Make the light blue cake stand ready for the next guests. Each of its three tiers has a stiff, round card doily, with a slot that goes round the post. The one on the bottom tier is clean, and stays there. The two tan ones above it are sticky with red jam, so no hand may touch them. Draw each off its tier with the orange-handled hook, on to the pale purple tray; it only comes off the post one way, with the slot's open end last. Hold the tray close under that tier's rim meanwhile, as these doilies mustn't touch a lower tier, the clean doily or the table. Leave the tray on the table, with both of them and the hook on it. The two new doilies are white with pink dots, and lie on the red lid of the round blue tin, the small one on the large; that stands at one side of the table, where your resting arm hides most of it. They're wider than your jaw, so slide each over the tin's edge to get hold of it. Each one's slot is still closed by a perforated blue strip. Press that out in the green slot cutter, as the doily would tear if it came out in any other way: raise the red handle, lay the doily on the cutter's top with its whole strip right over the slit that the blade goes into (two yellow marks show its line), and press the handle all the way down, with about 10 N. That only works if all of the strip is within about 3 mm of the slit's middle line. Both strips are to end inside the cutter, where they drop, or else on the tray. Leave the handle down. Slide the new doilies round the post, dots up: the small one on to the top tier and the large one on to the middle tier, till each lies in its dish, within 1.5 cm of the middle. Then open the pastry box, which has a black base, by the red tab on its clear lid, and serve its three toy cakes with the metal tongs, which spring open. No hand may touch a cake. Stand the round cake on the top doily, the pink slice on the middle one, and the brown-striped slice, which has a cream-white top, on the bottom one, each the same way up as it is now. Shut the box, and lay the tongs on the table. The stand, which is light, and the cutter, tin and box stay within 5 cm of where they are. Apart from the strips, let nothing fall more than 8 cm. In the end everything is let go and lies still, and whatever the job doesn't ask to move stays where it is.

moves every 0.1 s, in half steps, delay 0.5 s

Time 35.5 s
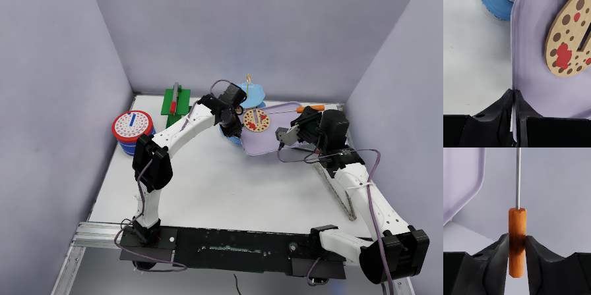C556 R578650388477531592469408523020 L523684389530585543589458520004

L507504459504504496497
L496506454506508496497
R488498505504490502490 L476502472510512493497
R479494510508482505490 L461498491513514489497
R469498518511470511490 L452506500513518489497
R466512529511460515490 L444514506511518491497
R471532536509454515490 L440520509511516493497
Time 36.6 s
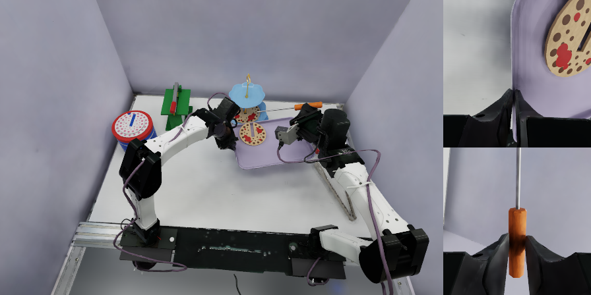C556 R575647390469525592471406516020 L517693380532586539590460515004

R474540532510452519490 L446522500508522495497
R482546531505458518490 L448516500506520496497
R489550533503464516490 L452510504504520496497
R493548533501472514490 L454504508504520496497
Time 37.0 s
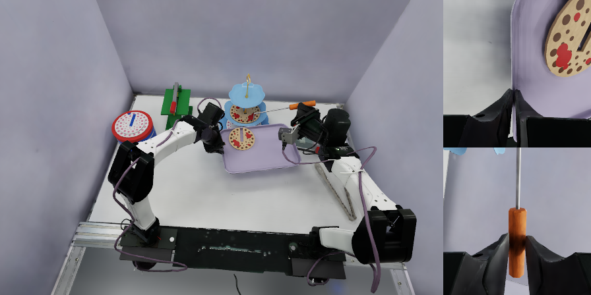C556 R574655398449519584477403508020 L504702380534586537591460509004

R497544534501478512490 L455498510504520494497
R501538538503486508490 L457498509502520494497
R505528540502492506490 L458500507500520496497
R506510530504496504490 L474500500500518496497
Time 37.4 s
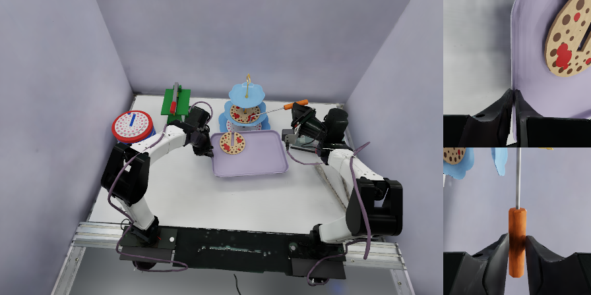C556 R573664405433512574484401502020 L494707381535587535592461504004

R508510525502498504490 L478502500498516496497
R508512521500498504490 L482504499496512496497
R510518523 L480504502494510494497
R509516517494498502490 L484504499492508495497
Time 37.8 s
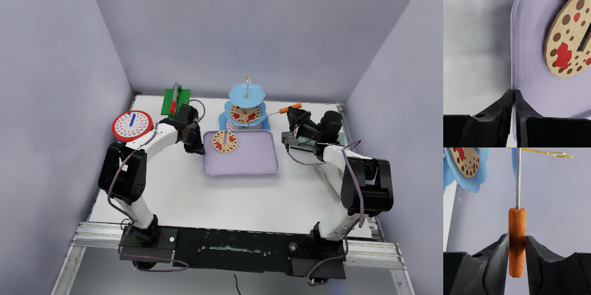C556 R572673410428511568488401503020 L486708385537586536592460500004

R509510511494498502490 L490504499492508495497
R507500508 L494502498492508495497
R506504506 L496498498494508494497
R508510505494498502490 L494496500494508494497
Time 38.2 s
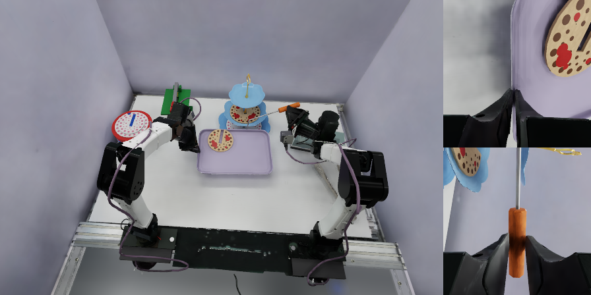C556 R573676414428509568488401501020 L481707387539585536592460495004

R508514505494498502490 L492498501494508494497
R508512505494498502490 L492498501492508495497
R506508506494498502490 L496498498492506495497
R506502504 L504498494492506495497
